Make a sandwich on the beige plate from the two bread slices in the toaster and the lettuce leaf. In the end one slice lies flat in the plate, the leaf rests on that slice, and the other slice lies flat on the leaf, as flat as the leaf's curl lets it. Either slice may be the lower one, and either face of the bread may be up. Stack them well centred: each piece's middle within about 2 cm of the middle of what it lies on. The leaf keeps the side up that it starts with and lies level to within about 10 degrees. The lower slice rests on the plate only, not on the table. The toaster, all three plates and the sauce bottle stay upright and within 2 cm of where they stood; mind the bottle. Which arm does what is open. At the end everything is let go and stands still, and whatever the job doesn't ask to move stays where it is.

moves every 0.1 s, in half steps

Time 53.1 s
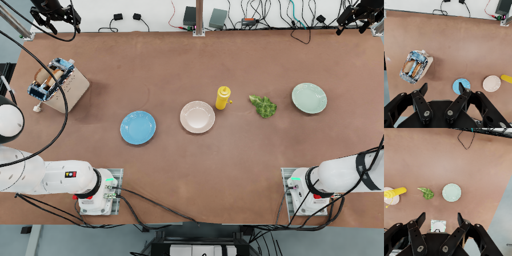C571 R650654396501599484600500507088e641595290 L375653406497600496600503506088e377595290

L479512497500506500460
L459522492501514499460
L417544487501526499460
L383560480503536497475
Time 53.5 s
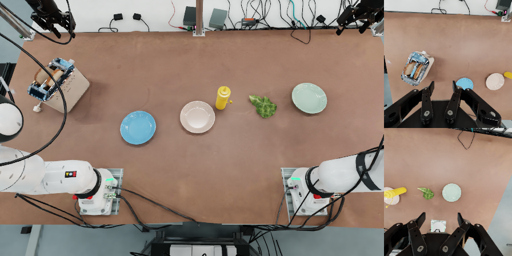C571 R650654396501599484600500507088e641595290 L369658405498600495600502499052e376595289

L361570471504542498490
L355574463506546497500
L359572458506546497500
L364570457507548498500
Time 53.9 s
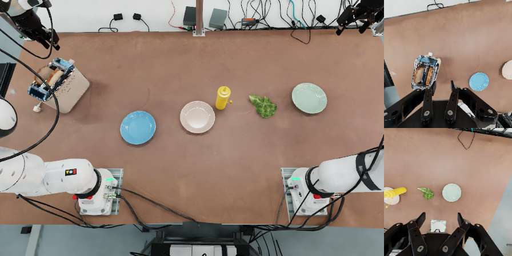C571 R650654396501599484600500507088e641595290 L346670402499600496597500477046e372594288

L376572460507544498500
L389574464507542498500
L412576469506536497500
L431576478504530498500
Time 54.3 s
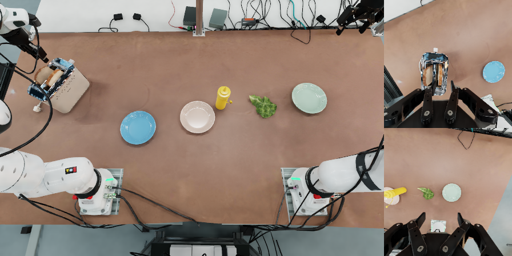C571 R650654396501599484600500507088e641595290 L328682397499600498591500458046e370594288

L454572488504522498500
L470568497504516498500
L485554502504510498500
L493542505503506497500
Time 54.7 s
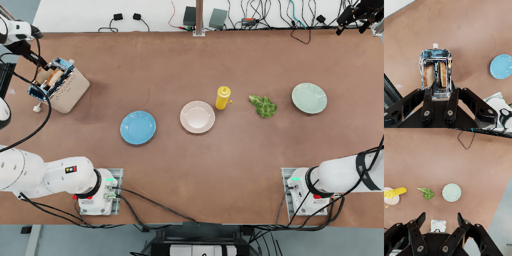C571 R650654396501599484600500507088e641595290 L323692396499600498588500452046e368595289

L497524503
L499510504
L499502504
L499498504
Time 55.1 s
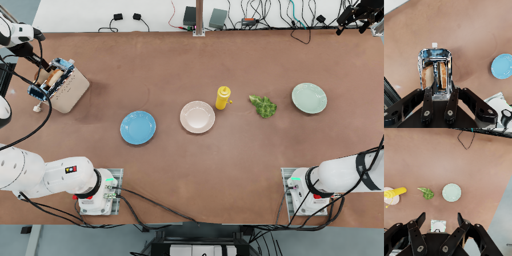C571 R650654396501599484600500507088e641595290 L323695395499600498587500451046e368595290

L499498504
L499498504
hold
hold
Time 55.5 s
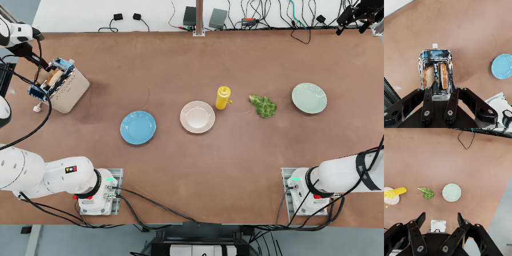C571 R650654396501599484600500507088e641595290 L322695396500600499587500451046e368595290

hold
hold
hold
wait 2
L501520499
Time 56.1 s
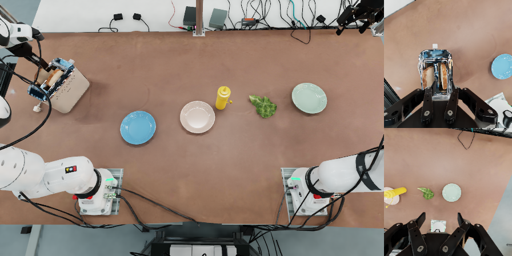C571 R650654396501599484600500507088e641595290 L322695396500600499587500450046e368595290

L501540499501498501500
L500560497
L498570496500496500500
L496566499
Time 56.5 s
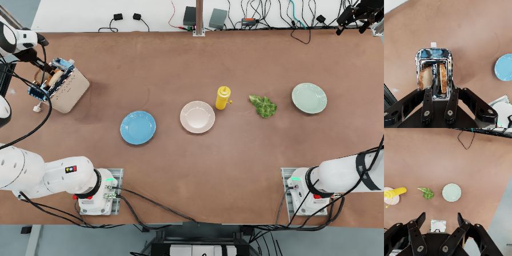C571 R650654396501599484600500507088e641595290 L323702395500600501587500451046e368596291

L492560503
L489546506
L489534506
L492520506
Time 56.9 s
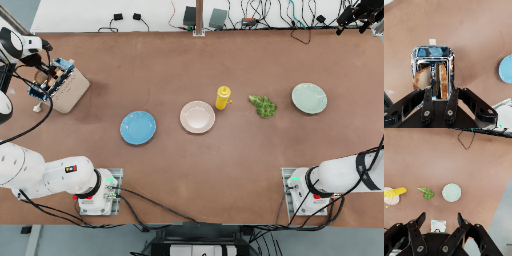C571 R650654396501599484600500507088e641595290 L322709395500600500588500452046e367596293

L495512506
L496506504
L496504504
L496504504
L496504504
L497504506
L497504506
L497502506
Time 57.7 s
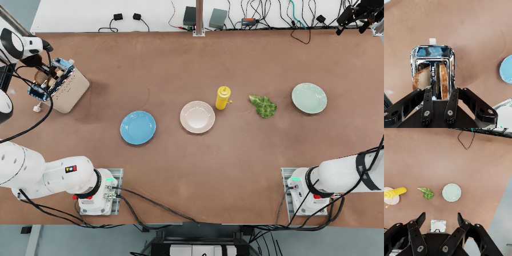C571 R650654396501599484600500507088e641595290 L321710395500600500588500452046e366597294

L497500506
L497498506
L497498506
L499498504
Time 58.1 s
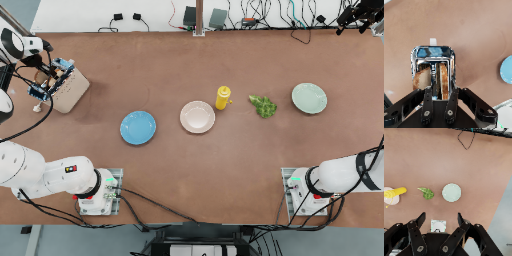C571 R650654396501599484600500507088e641595290 L321710396500600500588500452046e366597294

hold
hold
hold
hold
hold
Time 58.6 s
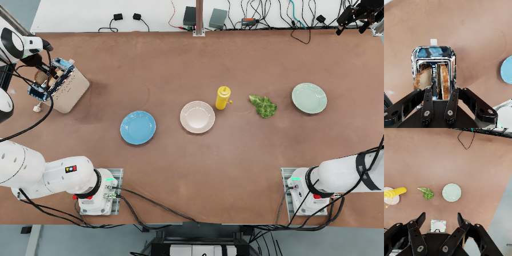C571 R650654396501599484600500507088e641595290 L321710396500600500588500452046e366597295

L500498497497500500460
L500498497497500500460
L500498497497500500460
L500500497500500500471
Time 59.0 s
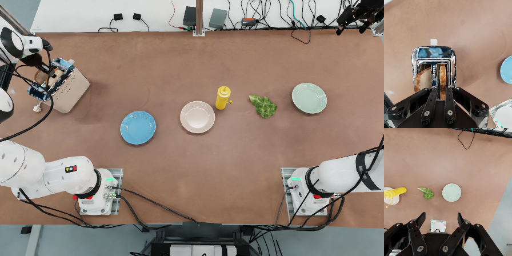C571 R650654396501599484600500507088e641595290 L321710396500600500588500452016e366597295

L501500496500500500483
L501502496500500500485
L501500496500500500486
L501500496500500500486
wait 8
L501474499
L501448499
L501408499
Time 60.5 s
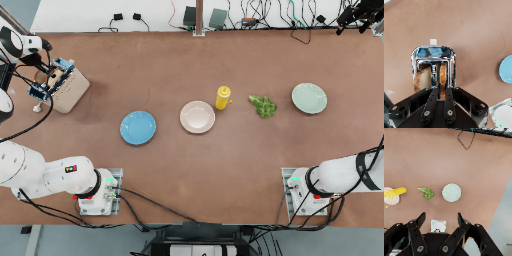C571 R650654396501599484600500507088e641595290 L321708396500600500588500452014e367597294

L500374500
L499352499
L499344499
L514350497497500500490
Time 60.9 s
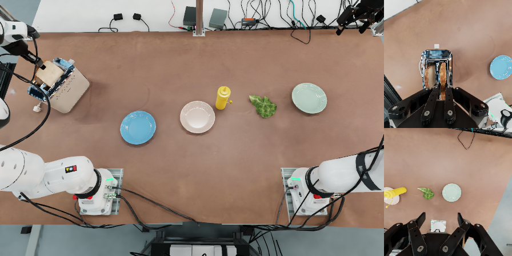C571 R650654396501599484600500507088e641595290 L321689396501600500588499452014e368595288

L529358494
L577402489490502493490
L618442486487504488490
L652482482484502482490
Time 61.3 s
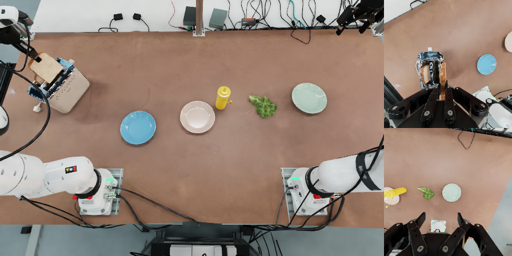C571 R650654396501599484600500507088e641595290 L333674392506600495586492449014e370594284

L668506480484502479490
L670520474484502479490
L670528468482502478490
R487512496500494500500 L668534461482500478490
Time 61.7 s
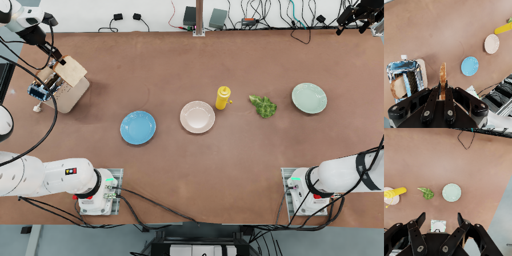C571 R650654395501599484600500507088e641595290 L360678389518597485582476447014e373593284

R473524494501488501500 L667536460482500478490
R446548488504476501500 L664540460482500478490
R423566481507466501500 L664542460482502478490
R407578469509458502500 L663546462482502478490
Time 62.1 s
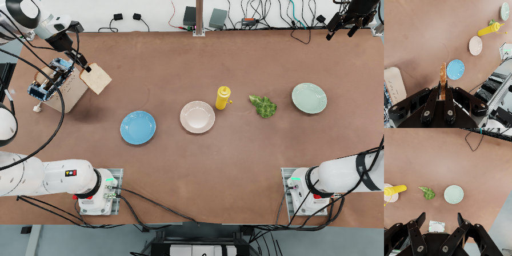C571 R643661396502599485598501518088e640594288 L386684383530592475575461447014e375594285

R399582459511454502500 L663550464481502477490
R400582452511452502500 L660556470479500478490
R403582449511452502500 L659562475479500478490
R404582450511452502500 L658568479479502478490
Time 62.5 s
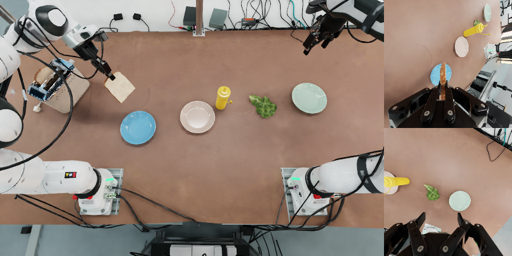C571 R626675392503599489592502540088e637593283 L411691376541584464567446449014e378594288

R407582453513452504500 L659570483479502478490
R407582456512452505500 L659572483479502478490
R406582457512452505500 L661572484479500478490
R406584457510452507500 L662572483479502478490
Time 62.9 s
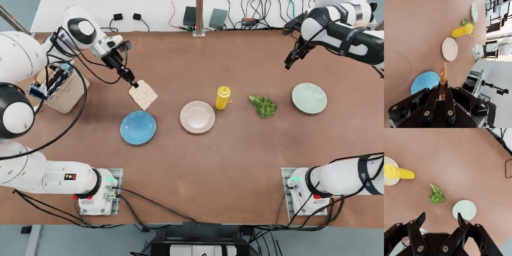C571 R611690388504600493579501561088e635592279 L436700371550573454557432454014e381598297

R406584460510454507500 L662570483479502478490
R415592463507458507500 L662568486481504477490
R424600468507462507500 L665566491481504477490
R438610476505468507500 L665566494482504475490
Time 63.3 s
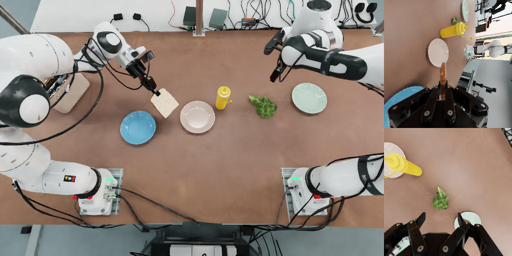C571 R598704383503600498565500576088e633592280 L460710365557561445547421461014e386603308

R448618485505474507500 L668568497482506475490
R461616492503482506500 L663572497482506475490
R473610497502486504500 L657576497483506477490
R482596499500490503500 L636582502486504479490
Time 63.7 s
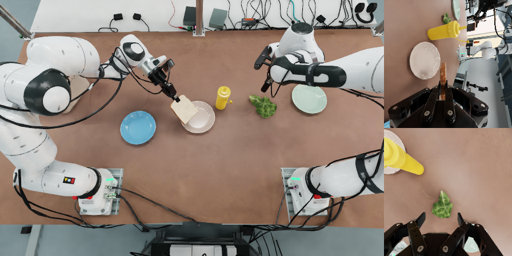C571 R593722381501600499558501581088e631594286 L483719360561549438536413467014e392613320

R487584502501492501500 L618586505491502483490
R492568503501494501500 L591582510494500489490
R496556504503494500500 L570576512495498493490
R497540503503496500500 L552560515497498494490
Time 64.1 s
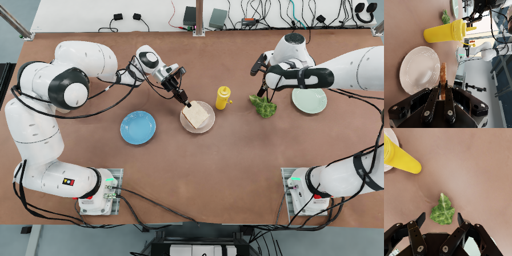C571 R592733380500600498558502582088e629597293 L495731359562543435531410470014e397624329

R500530503504496498500 L539548514
R500516503504496498500 L528530514
R502506504504496498500 L522518515
R502502504504496498500 L519512512
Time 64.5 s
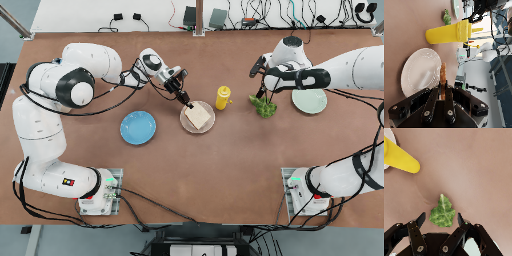C571 R591736380499600498557502582088e629597295 L497735359563542434530409471014e399628332

R502500504504496498500 L517508511
R503500503504496498500 L516510509
R503500503504496498500 L516510509
L515510508
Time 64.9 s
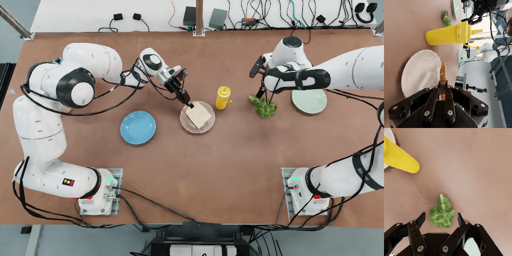C571 R591736381500600499557501582088e629597295 L498735360563542435530409470014e399629332

L512508505
L507506504
L503502503
hold
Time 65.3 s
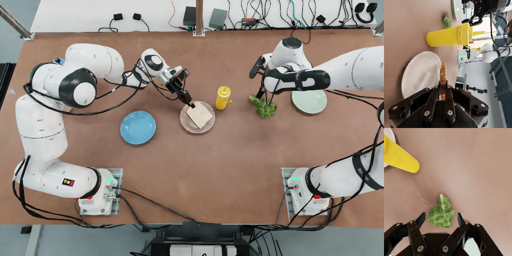C571 R591736381500600500556500583088e629597295 L499736361564542435530409470014e399630333

R503496500
R501496499 L499496499
L497498497
L497498497
L497498497
L497498497
L497498497
L497498497
L497498497
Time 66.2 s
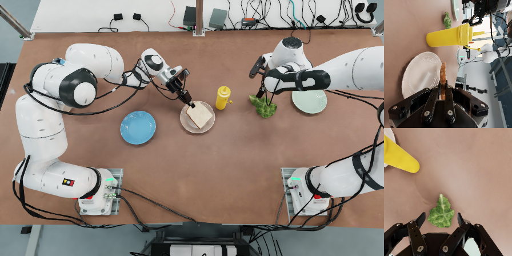C571 R591736381500600500556500583088e629597295 L499736361564542435530409470014e399630333

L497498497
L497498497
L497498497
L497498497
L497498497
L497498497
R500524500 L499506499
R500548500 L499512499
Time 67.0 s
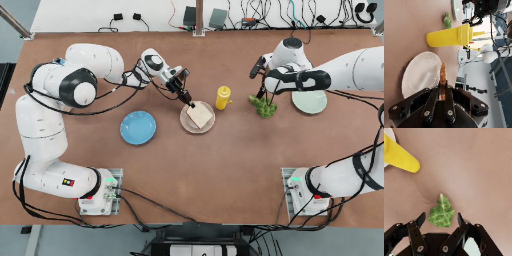C571 R592736380500600500556500583088e629597295 L499736361564542435530409470014e399630333

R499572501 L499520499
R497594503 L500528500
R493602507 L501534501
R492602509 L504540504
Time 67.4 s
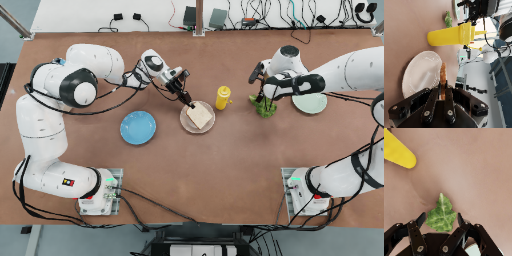C571 R593746379500600500555500584088e628600300 L499738360564542435530409471014e400631333

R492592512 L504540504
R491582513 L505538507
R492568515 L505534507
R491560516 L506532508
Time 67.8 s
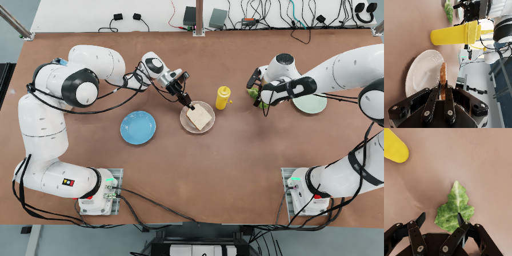C571 R593756378500600500555500584088e626604307 L499741360564542435531409472014e400632334

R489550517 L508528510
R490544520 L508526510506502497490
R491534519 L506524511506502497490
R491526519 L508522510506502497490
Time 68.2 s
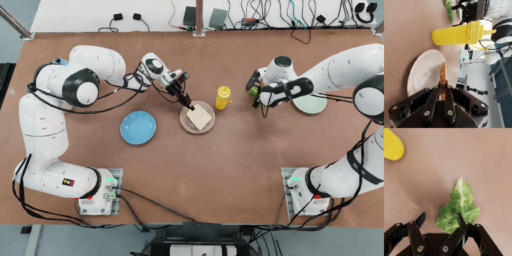C571 R593760378500600500555500584088e625606309 L499742360564542436532409473014e400633334

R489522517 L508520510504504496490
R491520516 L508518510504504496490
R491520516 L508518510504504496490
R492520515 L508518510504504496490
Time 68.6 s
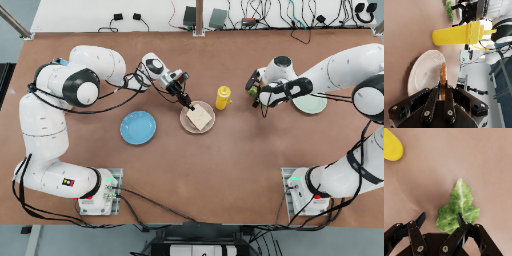C571 R592760379500600500555500583088e625606310 L499742360564542436531409472014e400633335

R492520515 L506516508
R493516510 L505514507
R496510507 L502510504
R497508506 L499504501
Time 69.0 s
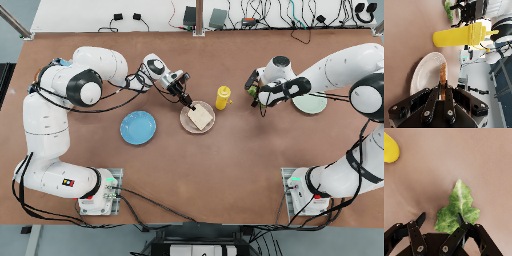C571 R592761380500600500556500583088e624607311 L500745361564541436530409471014e401636336

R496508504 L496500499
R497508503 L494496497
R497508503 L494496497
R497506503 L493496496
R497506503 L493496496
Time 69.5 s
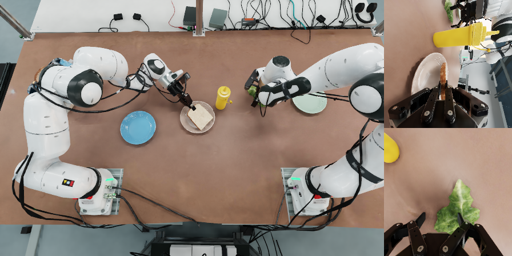C571 R592761380500600500556500583088e624607312 L500745362564542436530409470014e401636336

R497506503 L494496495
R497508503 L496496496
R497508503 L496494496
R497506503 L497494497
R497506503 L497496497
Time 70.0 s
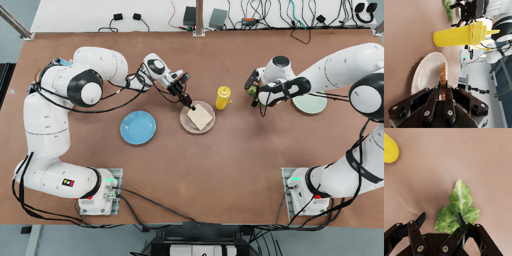C571 R592761380500600500556500583088e624607312 L500745361564542435529409470014e401636336

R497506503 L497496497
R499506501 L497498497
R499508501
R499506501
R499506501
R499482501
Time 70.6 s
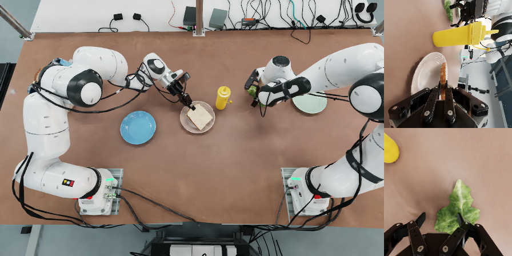C571 R592761380500600500556500583088e624607312 L500744361564542435529409470014e401636336

R499456501
R498424511
R498396517499496499500
R495398536496494499500
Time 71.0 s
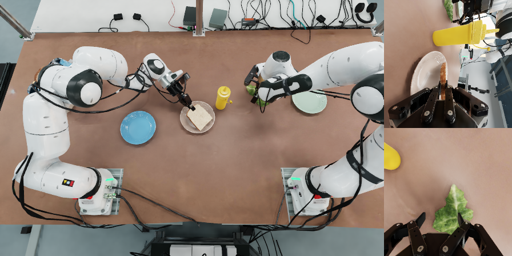C571 R591755385501600501556499583088e625606310 L500744361563542435530409470014e401635335

R492414553497492500500
R493454558496490502500
R494492560494490503500
R499530540493492502500
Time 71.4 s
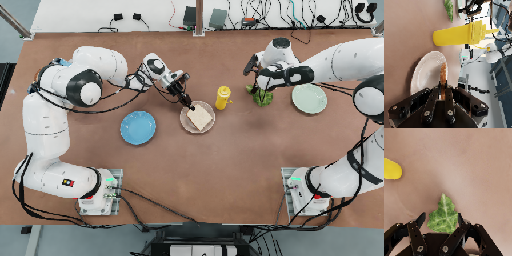C571 R589748395501600503554497584088e625606311 L500744361563542435530409471014e401635335

R500556524493494502500
R502562510493494502500
R502558504496494502500
R504542504499494501500
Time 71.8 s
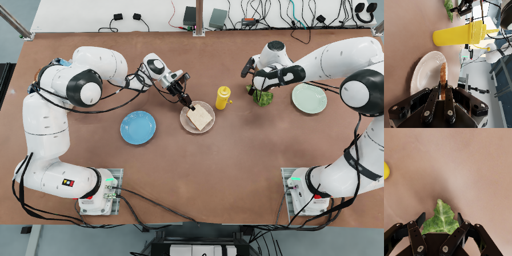C571 R588758397501600500553499585088e623612318 L500744361563542435530409471014e401635335

R506530503
R504518501
R504510501
hold
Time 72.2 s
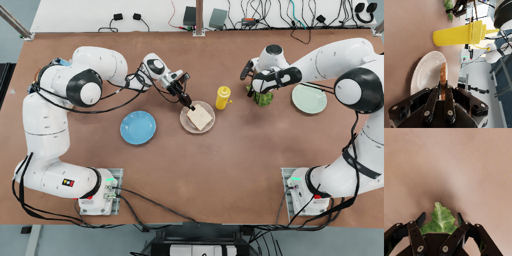C571 R588764397501600500553499585088e623615321 L499744361563542435530409471014e401635335

R503494500
R503490500
R503488500
R504488498
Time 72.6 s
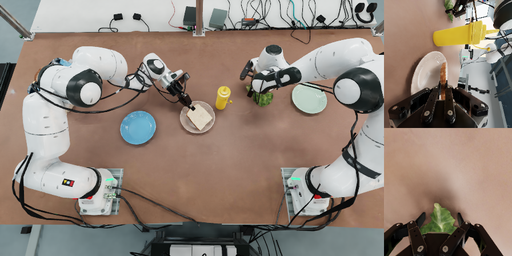C571 R588764398501600500552499585088e623616321 L499744361563542435530409470014e401635335

R506490497
R504490496
R504490496
R503490494
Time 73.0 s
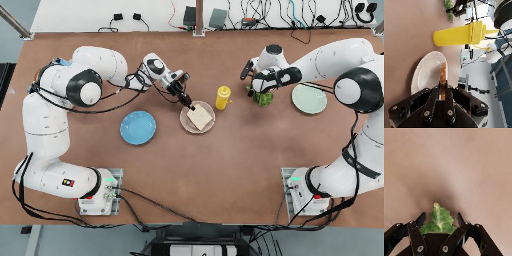C571 R589763398501600501551499586088e623616321 L499744361563542435530409470014e401635335

R501492493
R501494490
R499498489
R499500489
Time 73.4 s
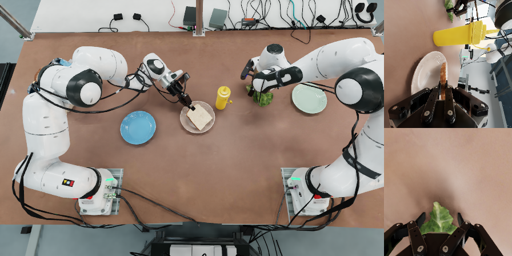C571 R589763398501600501551499586088e623615320 L499744361563542435530409470014e401635335

R500500492
R500500494
hold
hold
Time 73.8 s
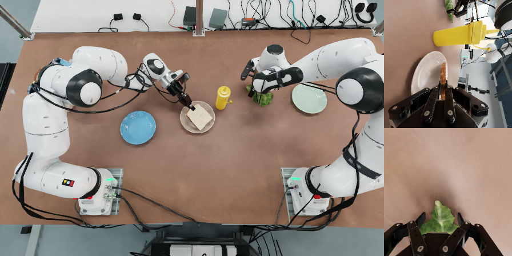C571 R589763397500600500551499586088e623615320 L500744361563542435530409470014e401635335

hold
hold
R499500501497502500460 L501500501500500500532
R499500501497502500460 L501500501500500500532
R499500501499502501460 L501500501500500500532
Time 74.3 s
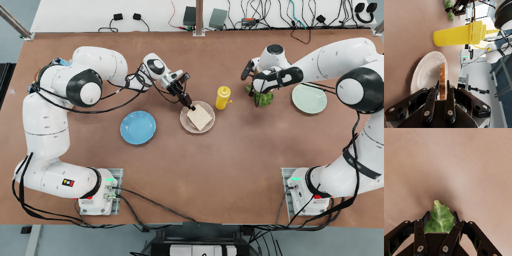C571 R589763397501600500551500586067e623615320 L500744361563542435530409470030e401635335

R497500503499502501460 L501500501500500500522
R497500503500500500460 L501500501500500500510
R497502503500500500460
R497502503500500500460
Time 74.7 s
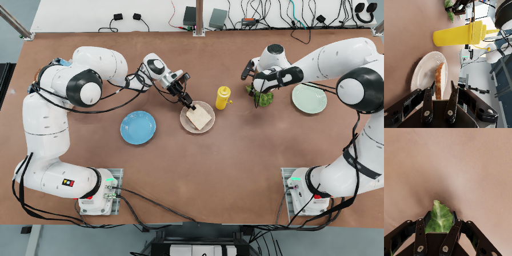C571 R589762397500600500552500586064e624614320 L500744361563542435530409470046e401635335

R497502503
R497502503
R497502503
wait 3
R497504500
R497504500 L500506500507500507500
L501512499515500514500
L503516494521500522500
L499516486527502527500
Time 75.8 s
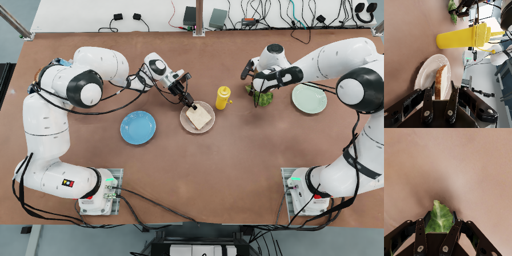C571 R589762397500600500552500586064e623615320 L501747363562549439535413466046e402634334

L495514482528504531500
L486514482530504533500
L476512491528504531500
L465512500530504530500
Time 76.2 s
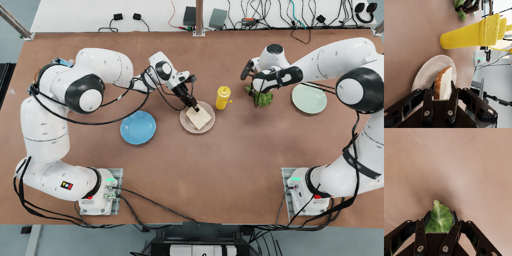C571 R589763397500600500552500586064e623615320 L503749362554565447546424454046e407628329

L455508510528502528500
L448504518527502530500
L444486525524502527500
L443466529519502523500
